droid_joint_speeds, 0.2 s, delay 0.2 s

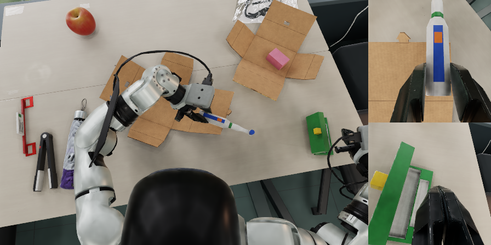R joints 2 -55 -41 19 12 22 56, 242 -441 82, 80 -2 -60, 14 -97 22, 0. L joints -83 34 -55 15 -30 30 -72, 272 -56 125, -25 -70 -67, -94 34 0, 24. Camera 76 3 671, 31 0 -95, 0 -100 0

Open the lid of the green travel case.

[-0.05, 0.06, 0.06, 0.13, -0.04, -0.15, -0.04, 1.00, 0.00, 0.00, 0.00, 0.00, 0.00, 0.00, 0.00, 0.89]
